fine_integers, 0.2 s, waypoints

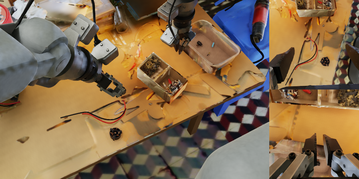R 534 -192 92, 3 -10 -99, 94 35 0, 14. L 430 91 225, 16 -44 -88, -94 -34 0, 79. Camera 29 231 845, 48 -25 -84, -45 -89 0
53399,-19181,9237,17470,25064,-968,1424,42960,9091,22540,22930,-16143,5724,7937

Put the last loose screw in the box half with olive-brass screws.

53302,-22881,8970,17506,25052,-959,1404,42979,9163,22588,22940,-16129,5729,8027
